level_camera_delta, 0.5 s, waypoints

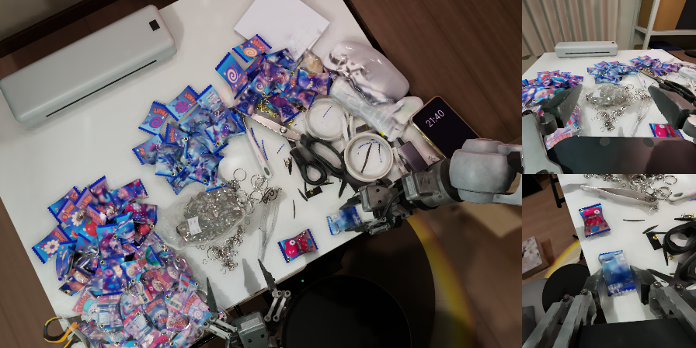R 161 1199 186, -61 78 -13, -22 0 98, 40. L -46 1067 79, -33 27 90, 94 -1 34, 88. Camera 1214, 0 98 22, 100 0 0

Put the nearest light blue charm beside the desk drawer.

R500503500500500500510
